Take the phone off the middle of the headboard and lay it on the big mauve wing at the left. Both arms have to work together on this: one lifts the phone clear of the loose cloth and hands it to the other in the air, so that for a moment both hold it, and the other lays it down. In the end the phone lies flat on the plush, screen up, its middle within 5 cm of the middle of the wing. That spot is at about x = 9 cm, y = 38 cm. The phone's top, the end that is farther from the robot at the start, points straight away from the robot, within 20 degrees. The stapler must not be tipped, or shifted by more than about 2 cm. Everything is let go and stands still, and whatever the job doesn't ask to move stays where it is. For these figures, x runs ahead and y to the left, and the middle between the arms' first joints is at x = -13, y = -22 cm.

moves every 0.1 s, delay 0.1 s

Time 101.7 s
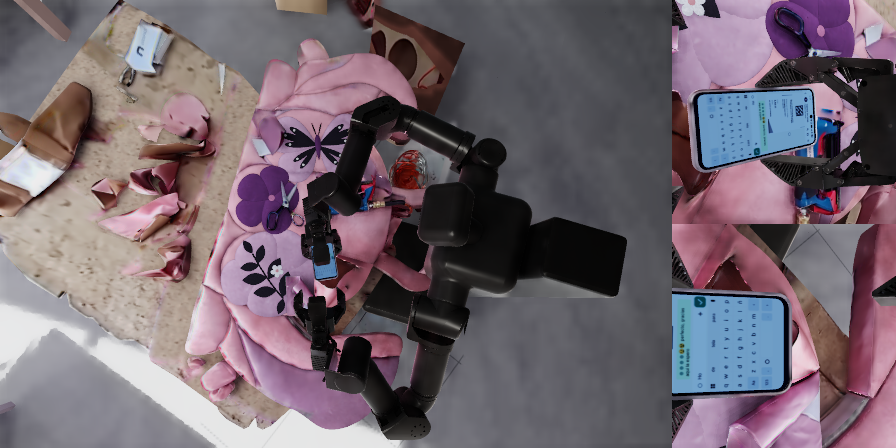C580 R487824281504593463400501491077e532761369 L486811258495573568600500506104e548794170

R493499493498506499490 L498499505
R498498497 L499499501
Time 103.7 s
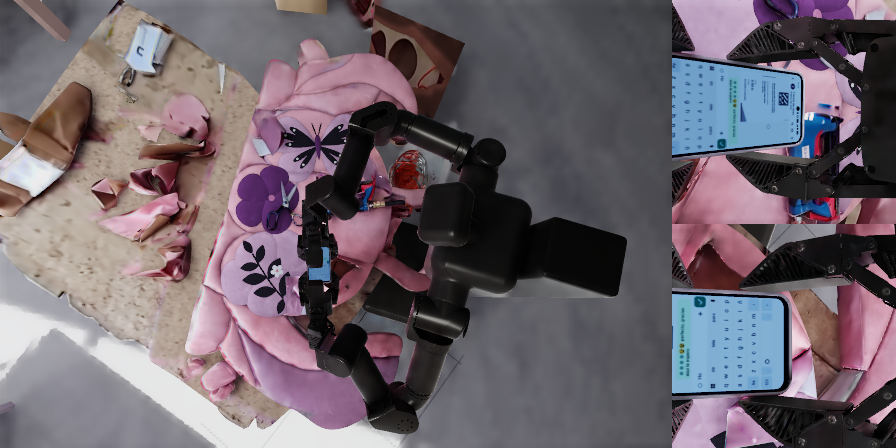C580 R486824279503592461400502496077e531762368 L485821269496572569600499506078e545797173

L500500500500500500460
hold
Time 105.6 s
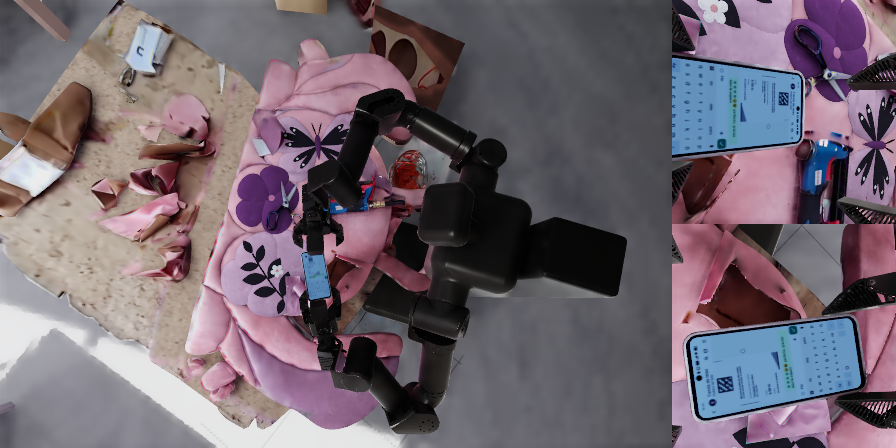C580 R488812291504592461400502496103e536755377 L485820249481571568596501526078e564803173

R509488533 L507506435502480500490
R507493525 L508508435501479499490
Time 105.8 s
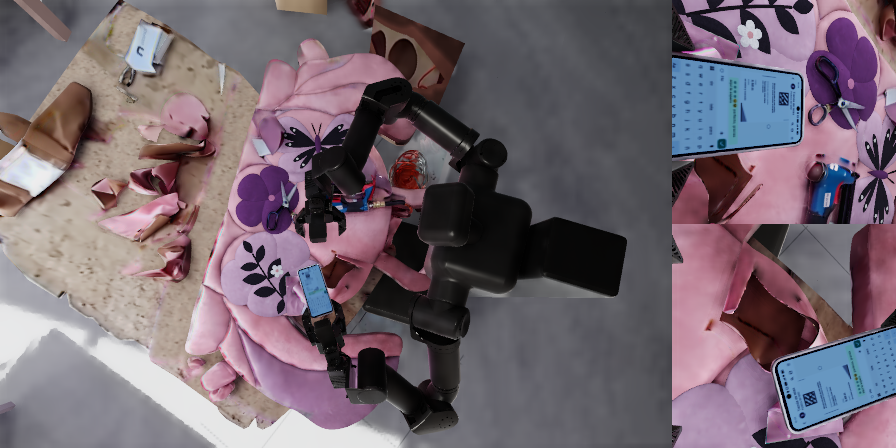C580 R489809299503592461400502497103e539753383 L486821236471570566592501539078e577805175

R505497512 L508509435501479500490
R502499504 L508510435502479501490
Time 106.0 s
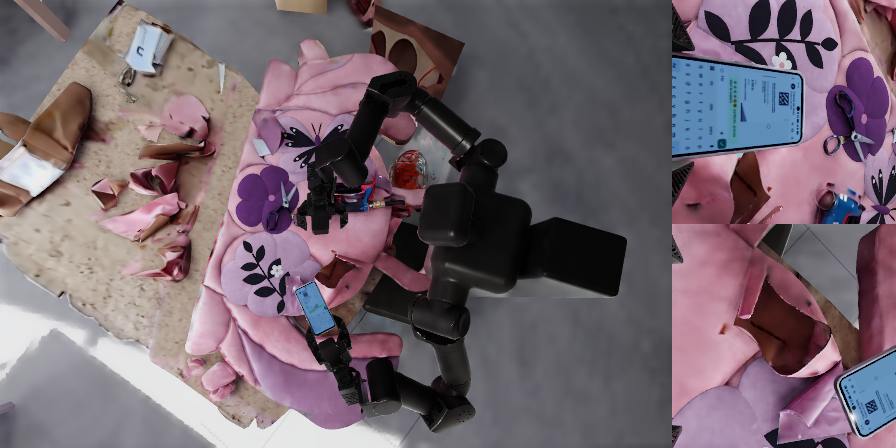C580 R490809301503592461400502497103e541753385 L487822227464569562587501549078e585806177

L509512436502479500490
L509513436502479500490
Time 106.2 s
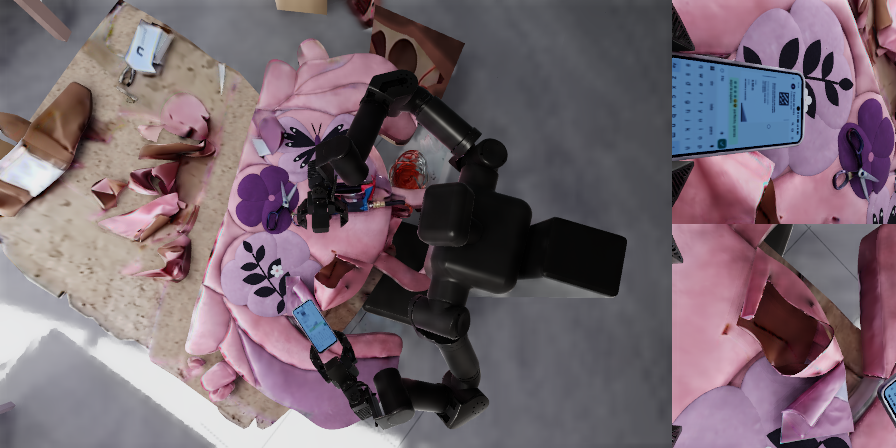C580 R490809302503592461400502496103e541753386 L489824210453568556577500564078e596808183

L509516437502479501490
L509519438502479501490
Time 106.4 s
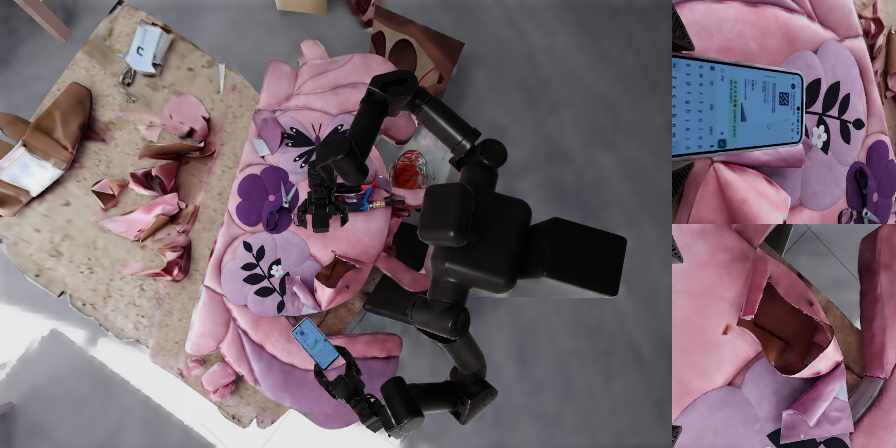C580 R490809302503592461400502496103e541753386 L491827197444567549566500575078e601809188

L510523440502480500490
L510526442501481500490
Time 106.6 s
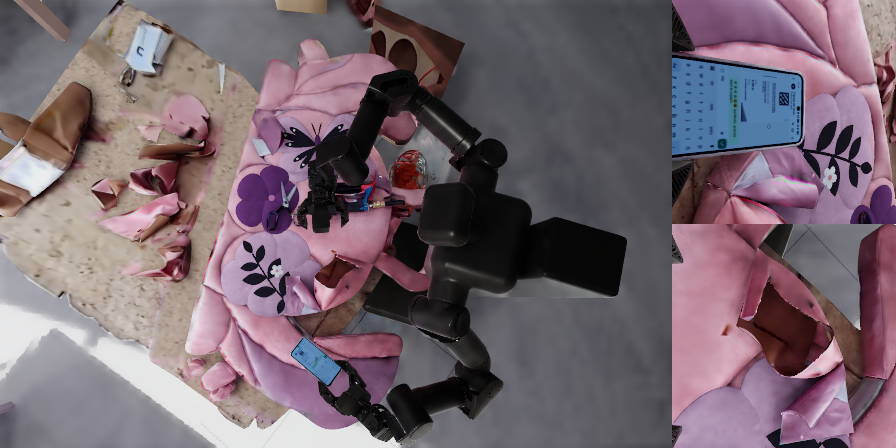C580 R491809302503592461400502496103e541753386 L493832184438567541555500584078e605810192

L509532446501482501490
L508537450502483501490
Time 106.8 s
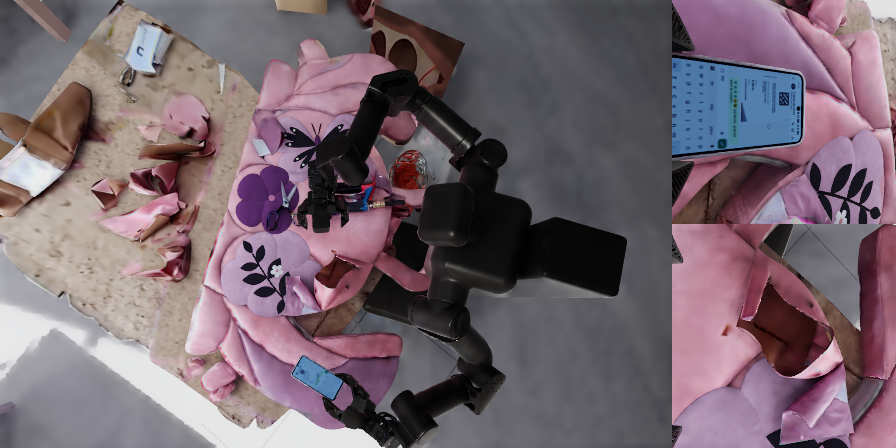C580 R491809302503592461400502496103e541753386 L494838173433566533544500590078e606812195

L507541463502487501490
L505540474502490501490
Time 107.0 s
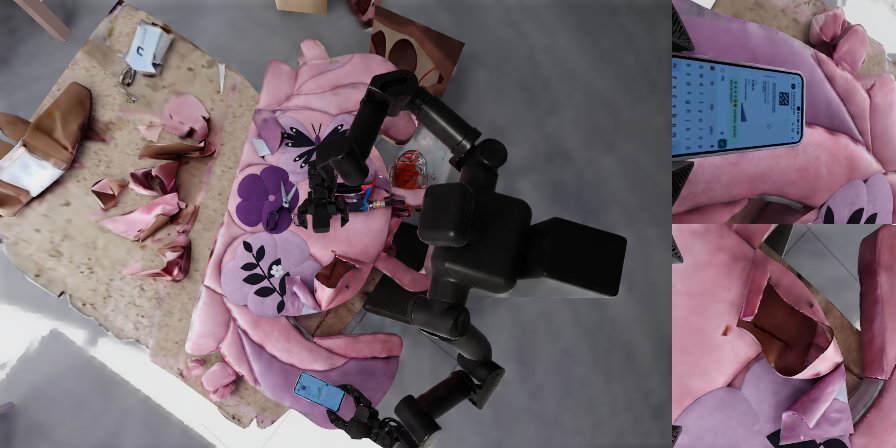C580 R491809302503592461400502496103e541753386 L496847164429566526534500594078e607814199

L502535486502494501490e502503507
L501530493501497500490e503500502
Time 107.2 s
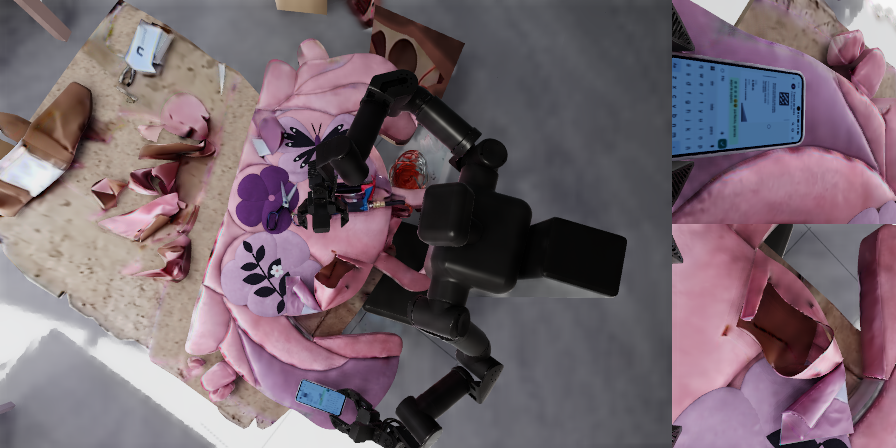C580 R491809302503592461400502496103e541753386 L496854160427564523529499596078e607815201

L502522498
L501515499
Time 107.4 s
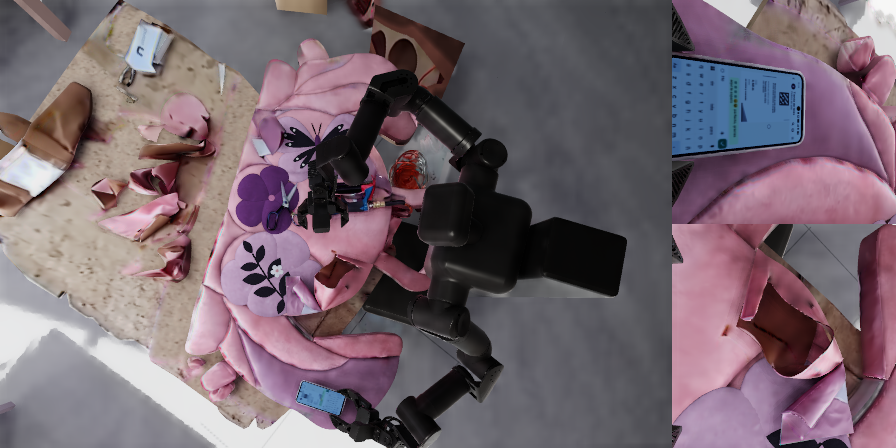C580 R491809302503592461400502496103e541753386 L497859160428565523529498596078e607815201

L499507500
L499502501e502497499
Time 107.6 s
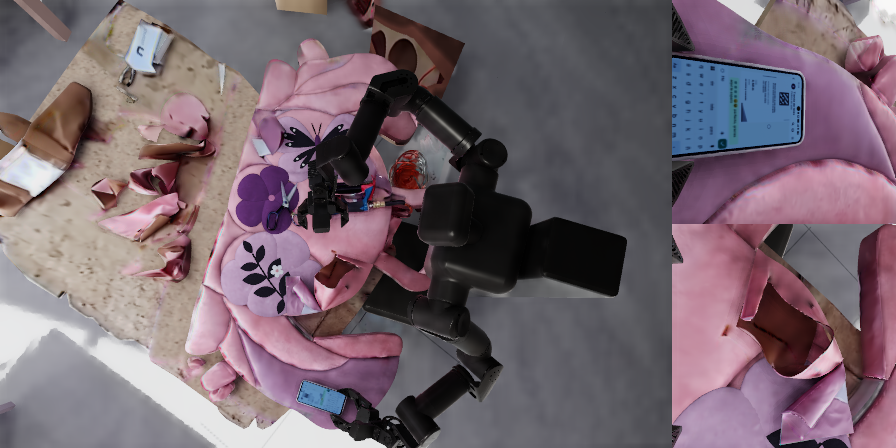C580 R491809302503592461400502496103e541753386 L497861159428565523529498596078e607815201

Le503497498
hold
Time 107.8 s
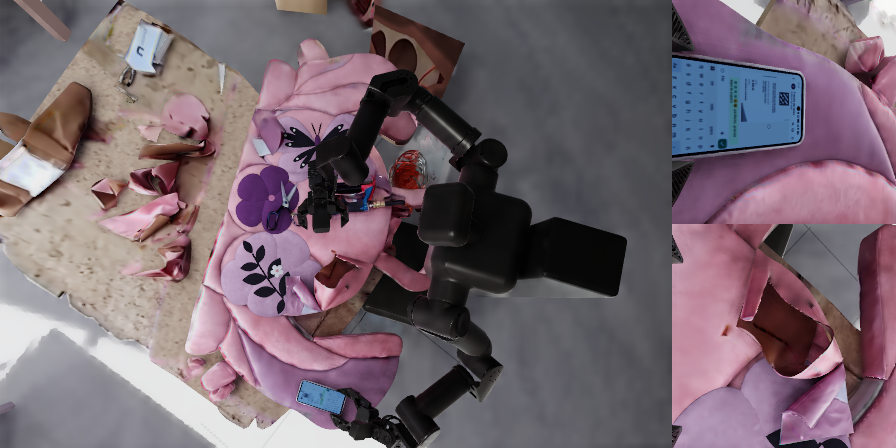C580 R491809302503592461400502496103e541753386 L497861160428565523528498596078e608815201

hold
L499498500
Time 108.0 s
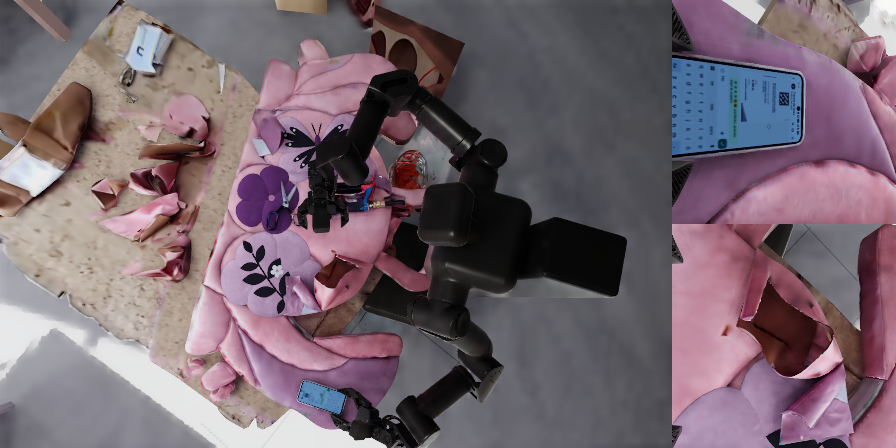C580 R491809302503592461400502496103e541753386 L497861160428565523529498596078e608815201

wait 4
L500501500
hold
L500503500
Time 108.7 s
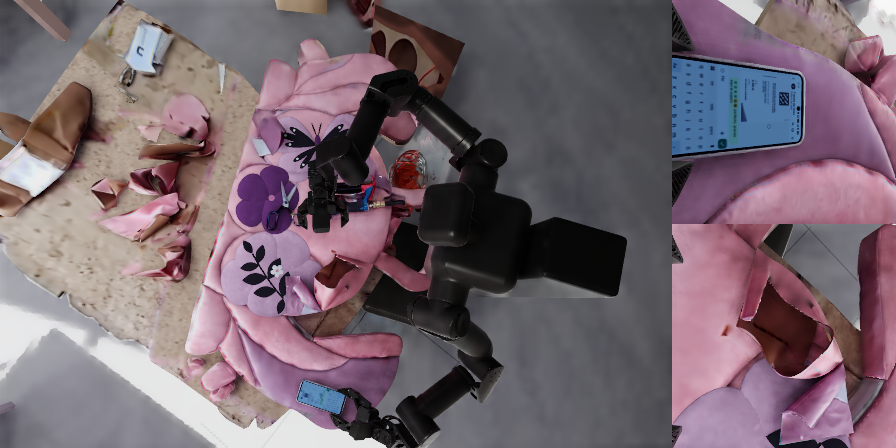C580 R491809302503592461400502496103e541753386 L497861160428565523529498596078e608815201

L500504500
L500504500e506492494
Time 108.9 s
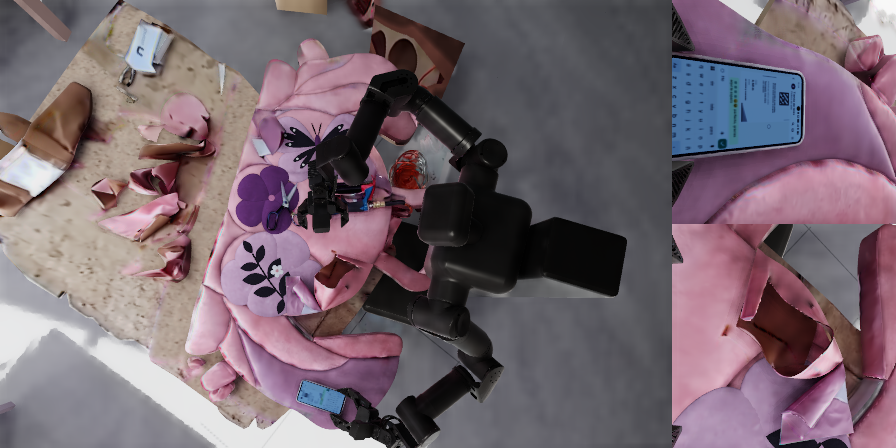C580 R491809302503592461400502496103e541753386 L497861160428565523529498596078e608814200

L500504500e507490493
L504505500
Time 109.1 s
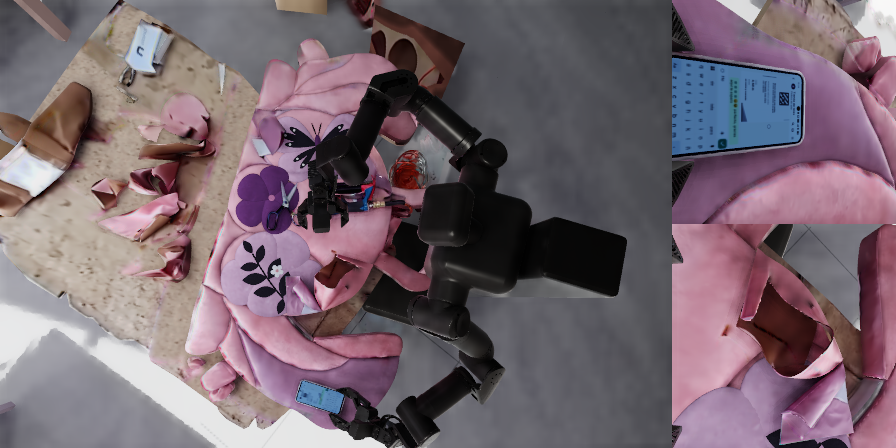C580 R491809302503592461400502496103e541753386 L496861160427565523529498596078e609813199

L503504500
L501503500
